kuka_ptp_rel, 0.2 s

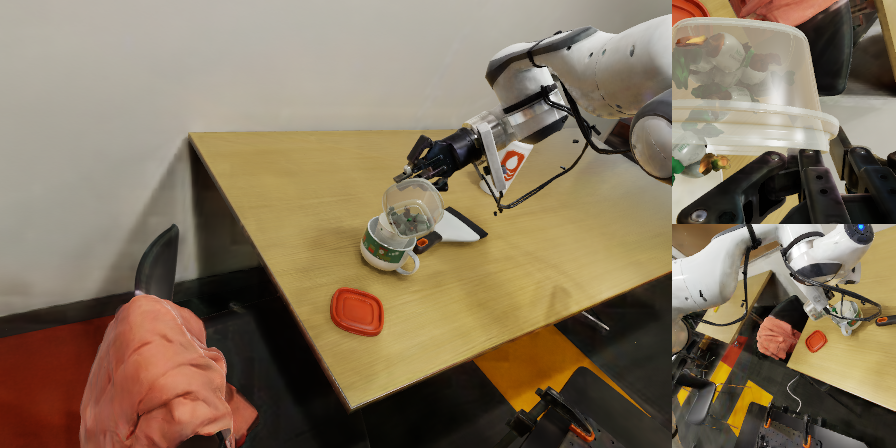R joints 7 46 -46 -94 81 91 -24, 655 -127 240, 28 75 -60, 54 40 74, 15. Camera 278 624 683, 45 -68 -58, -67 -68 28

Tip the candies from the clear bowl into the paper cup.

PTP_REL {A1 -0.74, A2 0.55, A3 0.34, A4 0.81, A5 0.29, A6 -0.73, A7 0.66}
GRIP(0.3)
